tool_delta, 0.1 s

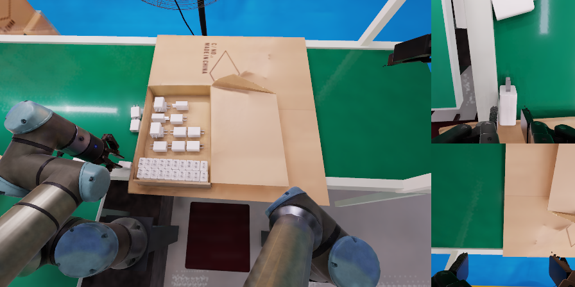R 369 323 290, 3 86 51, -100 1 4, 87. L -348 684 200, 20 98 -2, 11 0 99, 28. Camera 750, -2 93 36, 100 2 0

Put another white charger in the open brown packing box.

R500500500500500500501 L503499517500500500499
